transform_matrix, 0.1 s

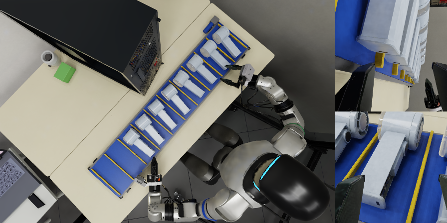R 293 -249 90, 88 35 -31, 37 -93 -2, 56. L 256 243 58, 69 -68 -22, 12 -20 97, 43. Camera 329 79 867, 4 -4 -100, -73 -69 0
right matrix: 0.296 0.366 0.882 0.293 0.097 -0.930 0.354 -0.249 0.950 -0.020 -0.311 0.090; gripper: 0.056
left matrix: 0.710 0.117 0.694 0.256 0.701 -0.201 -0.684 0.243 0.060 0.973 -0.225 0.058; gripper: 0.043

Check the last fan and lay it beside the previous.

right matrix: 0.297 0.367 0.882 0.292 0.097 -0.930 0.354 -0.249 0.950 -0.019 -0.312 0.090
left matrix: 0.702 0.091 0.706 0.259 0.705 -0.228 -0.671 0.250 0.100 0.969 -0.224 0.083; gripper: 0.044
